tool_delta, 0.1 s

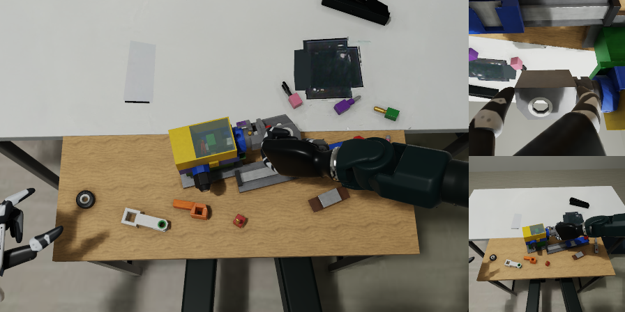R 92 886 294, -16 75 64, -97 -1 -23, 69, tips 11 53 189, 28 137 188, 7 87 132, -14 98 127, -34 112 121. L -309 789 148, 83 0 56, -47 -53 70, 67, tips 8 85 191, -3 153 195, 15 94 146, 37 102 140, 57 114 131. Camera 1017, 0 96 29, 100 0 0

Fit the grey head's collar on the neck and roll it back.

R500509499500501500455t500500500i500500500r500500500 L500500500500500500504t500501500i500500500
